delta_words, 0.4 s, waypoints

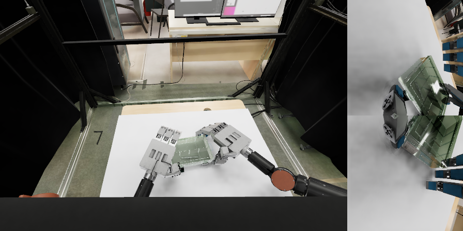R 183 676 330, -5 100 -4, 6 -4 -100, 101, tips -99 -41 148, -153 -187 136, -111 -185 140, -62 -169 138. L -17 652 284, -3 98 18, -18 -18 97, 138, tips -103 38 147, -154 200 130, -123 215 130, -92 230 129. Base. Head 0 50. Camera 701, -1 77 64, 100 1 0

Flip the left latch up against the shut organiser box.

R right 0 close 6t500500500i500500500m500499500 L right 1 down 4 away 1 open 1t500500500i500500500m500500500r500500500 B500500500
